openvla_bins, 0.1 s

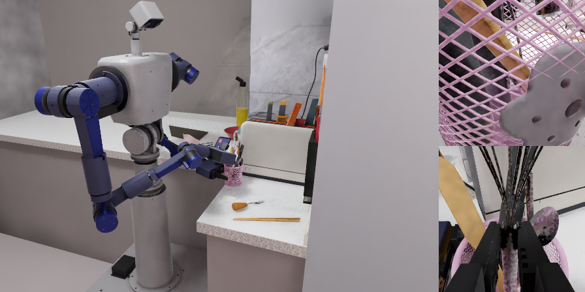R 54 50 1445, 65 15 74, 71 24 -67, 9. L 53 130 1491, 76 29 -57, -64 26 -72, 81. Camera 670, 0 -94 -34

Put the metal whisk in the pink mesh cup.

128 133 129 128 128 128 11 128 128 128 128 128 128 230
